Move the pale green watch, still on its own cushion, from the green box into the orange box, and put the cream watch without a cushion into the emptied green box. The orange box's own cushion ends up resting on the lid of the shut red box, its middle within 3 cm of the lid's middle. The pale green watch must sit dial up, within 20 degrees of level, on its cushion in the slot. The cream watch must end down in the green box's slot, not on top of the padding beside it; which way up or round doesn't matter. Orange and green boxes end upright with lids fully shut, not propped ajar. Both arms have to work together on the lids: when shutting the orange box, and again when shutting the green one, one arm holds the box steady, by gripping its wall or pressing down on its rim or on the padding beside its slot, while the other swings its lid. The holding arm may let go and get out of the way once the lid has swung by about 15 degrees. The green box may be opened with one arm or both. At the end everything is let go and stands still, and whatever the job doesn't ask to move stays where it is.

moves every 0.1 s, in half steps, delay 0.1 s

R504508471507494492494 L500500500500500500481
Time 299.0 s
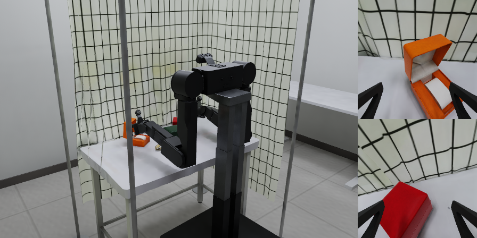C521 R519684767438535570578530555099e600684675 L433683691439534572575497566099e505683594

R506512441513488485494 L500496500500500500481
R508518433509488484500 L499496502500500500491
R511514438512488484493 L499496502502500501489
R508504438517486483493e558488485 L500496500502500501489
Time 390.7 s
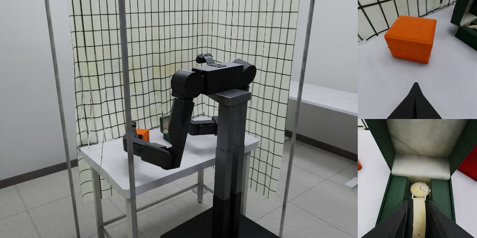C521 R493705720452563561578499562031e583678708 L439697673502550587600499498000e489676578

R500502494
hold
R500494500 L516486522500504500500
R500488503502498501500 L531472543497508500500
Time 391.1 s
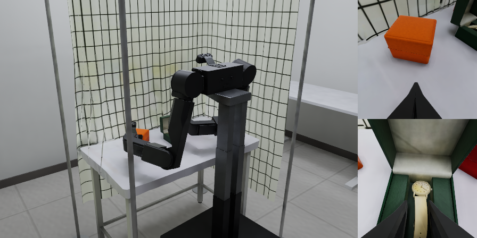C521 R493705719452564560578500562031e583678708 L440697673503551586600499498000e489676579

R499480504 L541462560502510501500
R506472502 L543454572506512502500
R510464495503500503500 L548456573506512500500
R511464491502500504500 L547456570504512498500
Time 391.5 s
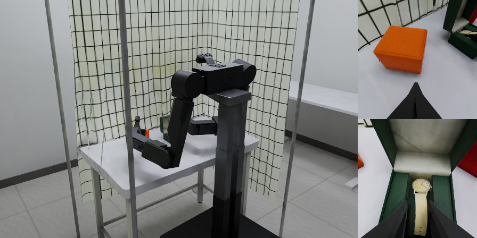C521 R494702717453565559579500562031e584679707 L447690684509553584600499490000e487677585

R519472490502502510495e526506485 L546456569504512498500
R529480491501504514495e542514470 L546456572506512500500
R543492484495508515494 L546458569506512500500
R538498490496508517492 L549456569504514498500
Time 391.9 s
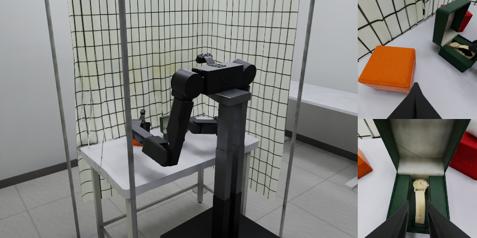C521 R498699713448561561580509559023e589680702 L454683695515553583599499483000e485678593

R529494506497510521492 L547456568503512500500
R531494516497510519492 L546454569506512500500
R531498513496508517492 L549458572506512500500
R530496518497510519493 L548462573503512500500
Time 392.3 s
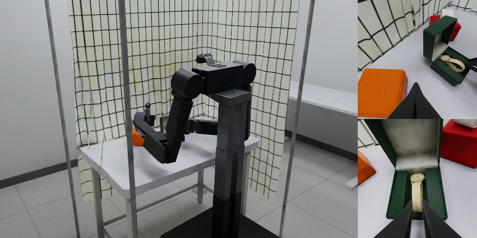C521 R501698714444555562581522554012e595682695 L460677704520554582597499477000e483679602

R530496518498510517495 L547462570504512498500
R524496515499506513495 L545474573504510498500
R516496512499504507495 L541490575501508498500
R515494513500502506500 L540498572501506496500
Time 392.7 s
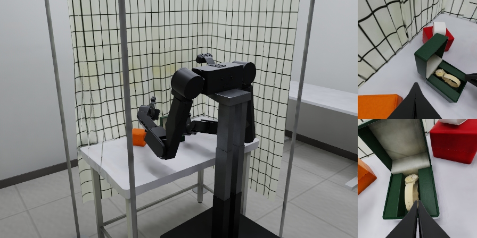C521 R504699715442552563581530550000e602682690 L467673716524553581596501471000e482679612

R509494511 L529498549501504496500
R512496508 L523500541
R511496509 L520502541498504499500
R511496509 L526496546500506497500
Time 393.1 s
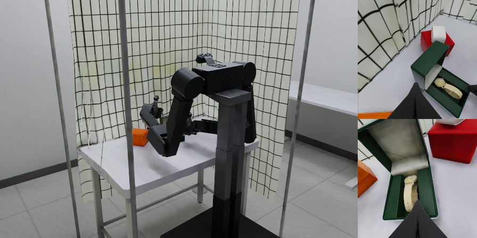C521 R504698715441551563581532549000e603682689 L470673723526554580595500470000e483678619

R509496511 L524496542
R511496509 L521498534
R508498507 L520500528
R502498504 L518498529
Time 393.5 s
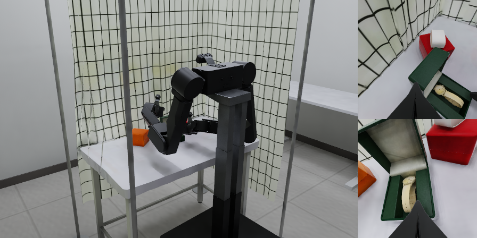C521 R505698716441550563581532550000e603682690 L473674728526554580595500469000e483678623

L518496529
L518494529
L519494527503504497500e491494519
L517496523e491494513
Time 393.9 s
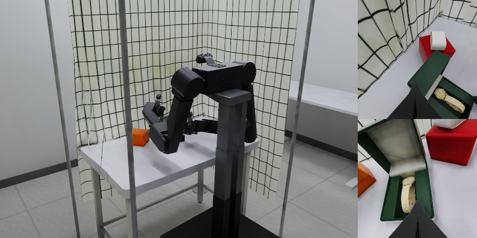C521 R505698716441550563581532550000e604682690 L474673731527552581595500468000e483678625

L509500514
L502500507
L502500507
L502500507
L502500507
L502498507
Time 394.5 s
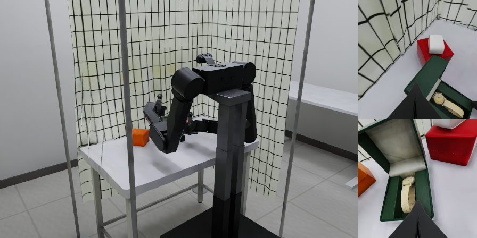C521 R505698716441550563581532550000e604682690 L475673732528553580594499467000e482677626

L502498504
hold
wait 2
R498514496 L502506501
R497526492 L503512500
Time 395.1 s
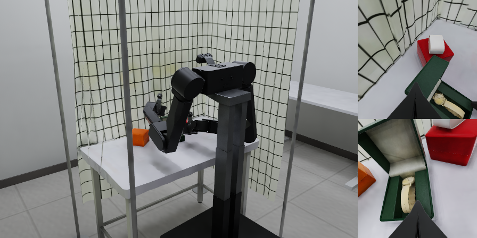C521 R505698716440549563580533550000e604682690 L475673733528552580594499467000e482677626

R499538489 L504518498
R500546484495502496500 L507520498
R498538487495502496500 L505522497
R494528489 L507526495
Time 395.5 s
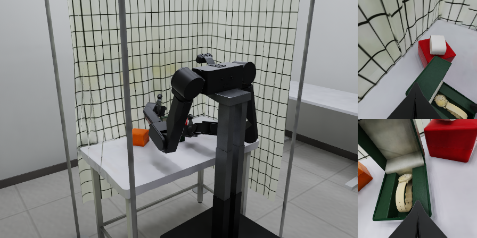C521 R505703717441548565580532550000e605682688 L475675733528551581595500467000e482677626

R494524489 L508530494
R498526487494500498500 L507530492
R499526486495502496500 L507528492e496500486
R500526484494502495500 L505526494e495500488
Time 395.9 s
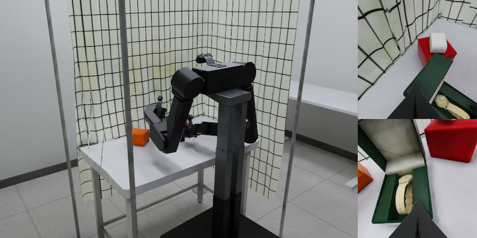C521 R505703717440547565580533551000e605682688 L476677734529550581594500467000e482677626

R499526483494500495500 L501524487
R500526484494500495500 L498524485493500502500
R500526484494500495500 L503522479493500502500
R500526484494500495500 L508520470494500500500
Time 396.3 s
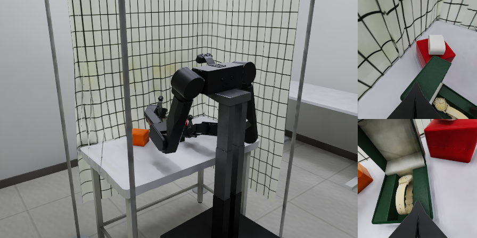C521 R504703717440547565580533550000e605682687 L477677734529550582594501466000e483678624

R502526486495500493500 L513518461
R502526486495500493500 L515520455493498499500
R500524484497498495500 L518522452493498499500
R500524484497498495500 L519526448494500500500
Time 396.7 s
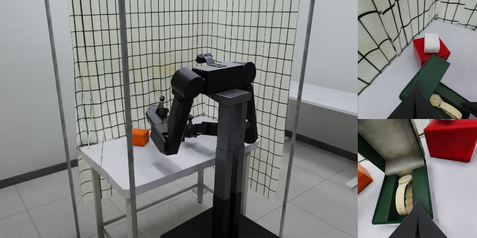C521 R504703717440547565580533550000e605682687 L480676729529550582594501467000e485679620

R502524486495500493500 L522530445494500500500
R501524487495500493500 L520532443493498499500
R501524487497498495500 L520536443493498499500
R501524487497498495500 L520538443492498501500
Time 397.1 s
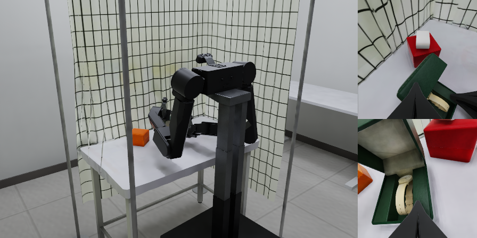C521 R504703717440547565580533550000e605682687 L485676722529549582594501466000e489681614

R502524486495500493500 L516540448492498501500
R502522486495500493500 L515540452492498501500
R503504487497498495500 L510538458492498501500
R506490487 L509536463492500501500
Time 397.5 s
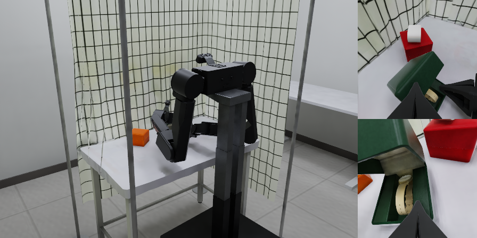C521 R505703717441548565581532549000e605682687 L489680716529549582594500466000e494682608

R528478471 L506532466493500502500
R545470457 L505530467493498502500
R537478466 L501524474494498500500
R538480469 L500520479
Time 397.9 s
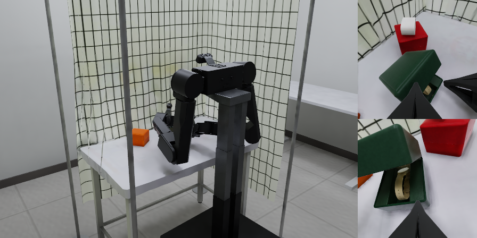C521 R512702710443552563582531548000e610682684 L492683712530551580594499466000e496683604

R546476466 L499520480
R557470459 L500524476
R543486463 L497520479
R536472473502498504540 L497522479
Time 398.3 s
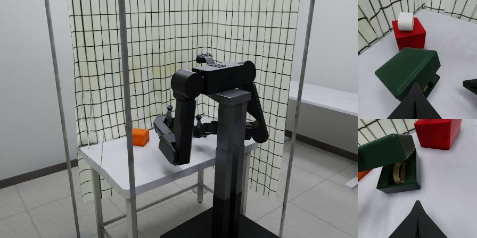C521 R522699703443553563582531549005e620679680 L493686710530551581594499466000e498683601

R545456478505500504540 L500526476
R549454477502498504540 L502532473
R534472474497496503539 L502536473
R518474492500498503526 L502540473
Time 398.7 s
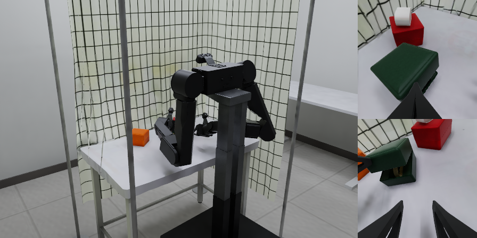C521 R530694700442552563581531549057e626677678 L494689708529551581594500466000e499683598

R506478500502500504512 L503542466
R500484500 L503538460494498500500
R498490499 L505518446496498502516
R498490499 L507500434496498502516
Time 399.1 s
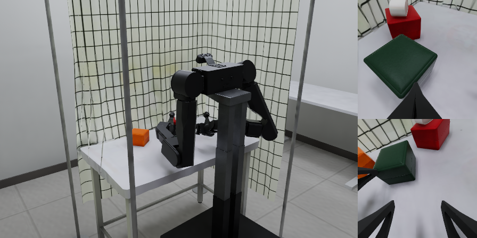C521 R530693700442551563581532549068e627676678 L496695702529552580594499467004e502682592

R498490499 L504492450499500502512
R498490499 L500486460500500503540
R500492500 L499484462500500503540
R500494500 L501486456500500503540
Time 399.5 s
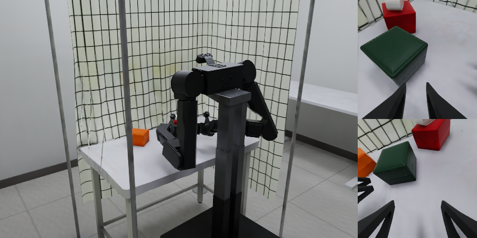C521 R530692700441550563581533549068e627676678 L497693695529552580594499467048e504681585

L500492460499500502521
L499490467500498503509
L500490473
L501492474
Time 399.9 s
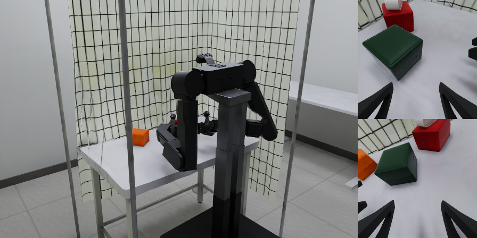C521 R530691700441550563581533549068e627676678 L498692690529552580594499467068e505679580

L500494476
L497494476
L498494475
L499494480
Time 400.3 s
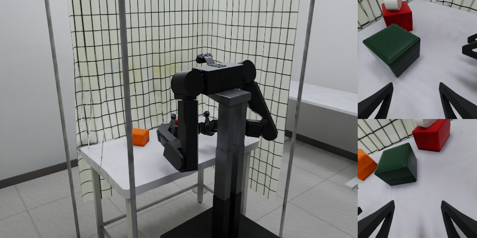C521 R530691700441550564581533549068e627676678 L498691687528552580594499467068e506679578

L499496486
L498498490
L498498490
L496498489
L498498490
